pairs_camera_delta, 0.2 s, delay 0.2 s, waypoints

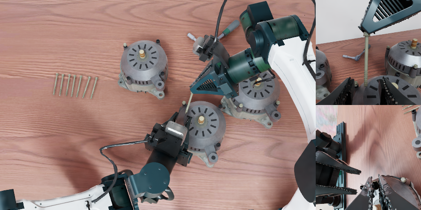R 85 -39 737, -80 37 48, 17 -63 76, 8. L 55 35 755, 43 -81 41, 90 38 -20, 24. Camera 921, -7 -35 -93

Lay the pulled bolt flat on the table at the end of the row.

R: position x=-4 y=+2 z=+0 rotation rx=-1.4 ry=-0.2 rz=+0.0 grip=-4 | L: position x=-1 y=+0 z=-2 rotation rx=+0.0 ry=-0.2 rz=+0.3 grip=+1
